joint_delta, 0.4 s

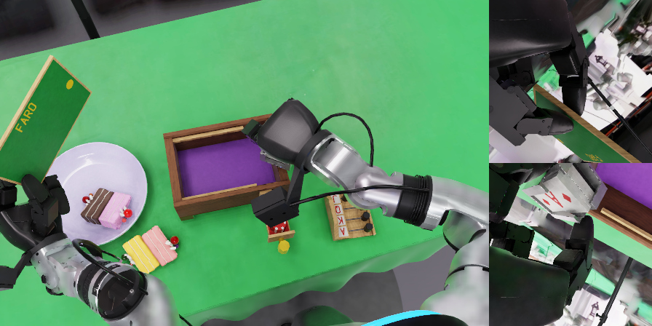R joints -42 -50 58 -14 -47 26 13, 337 -94 138, 35 -15 -93, 72 67 16, 54, tips 12 47 133, 10 112 129, -32 41 64. L joints -55 11 118 53 33 -7 -50, 382 269 220, 45 -51 73, -76 -65 0, 5, tips 7 -79 119, 7 -90 127, -39 -44 57. Camera 72 59 771, 38 -13 -92, -34 -94 0

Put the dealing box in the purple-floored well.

R409565531630539295408482 L500500500500500500500495i500499500
